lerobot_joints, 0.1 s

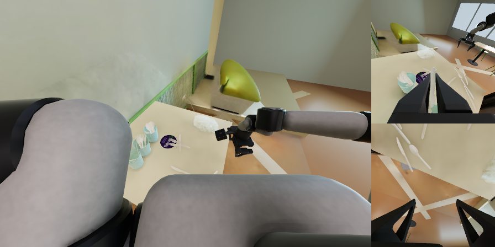R joints -54 72 -75 -141 -7 58 -58, 343 -175 229, -2 1 -100, 100 1 -2, 90. L joints -32 93 -63 -92 81 -33 -69, 417 335 302, 42 -88 -23, -86 -47 21, 11. Torso joints 720. Base. Camera 62 61 682, 69 -1 -72, 0 -100 1
{"right_j1.pos": -53.6, "right_j2.pos": 72.2, "right_j3.pos": -74.7, "right_j4.pos": -141.4, "right_j5.pos": -6.7, "right_j6.pos": 57.9, "right_j7.pos": -58.1, "right_grip.pos": 99, "left_j1.pos": -32.2, "left_j2.pos": 92.9, "left_j3.pos": -63.2, "left_j4.pos": -92.4, "left_j5.pos": 80.6, "left_j6.pos": -33.0, "left_j7.pos": -69.4, "left_grip.pos": 12, "t1.pos": 720.0, "forward.pos": 0.0, "left.pos": 0.0, "turn_left.pos": 0.0}

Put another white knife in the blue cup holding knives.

{"right_j1.pos": -53.6, "right_j2.pos": 72.2, "right_j3.pos": -74.7, "right_j4.pos": -141.4, "right_j5.pos": -6.7, "right_j6.pos": 57.9, "right_j7.pos": -58.1, "right_grip.pos": 99, "left_j1.pos": -25.9, "left_j2.pos": 87.4, "left_j3.pos": -63.1, "left_j4.pos": -86.6, "left_j5.pos": 82.0, "left_j6.pos": -37.9, "left_j7.pos": -71.0, "left_grip.pos": 8, "t1.pos": 720.0, "forward.pos": 0.0, "left.pos": 0.0, "turn_left.pos": 0.0}
